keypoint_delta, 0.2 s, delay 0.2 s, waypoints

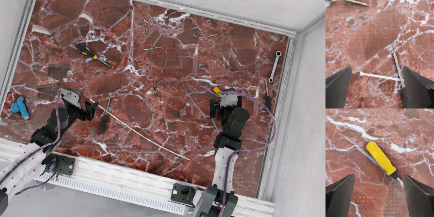R 237 1309 149, -4 57 82, 99 -9 12, 66. L -291 1294 156, 47 46 76, 88 -16 -45, 67. Camera 1401, 0 100 9, 100 0 0

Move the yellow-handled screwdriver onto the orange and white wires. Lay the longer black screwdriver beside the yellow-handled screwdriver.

R523482524471534435434541477 L528482462446563495459548461
